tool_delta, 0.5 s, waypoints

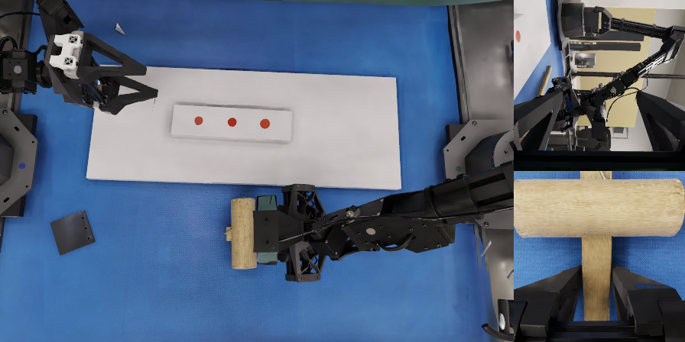R 55 652 22, -47 88 0, -3 -2 100, 22. L -149 493 233, 100 1 -5, 1 -100 1, 66. Camera 666, 4 98 20, 100 -4 0

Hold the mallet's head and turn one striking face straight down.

R527505460500503500478 L501503500499501502500
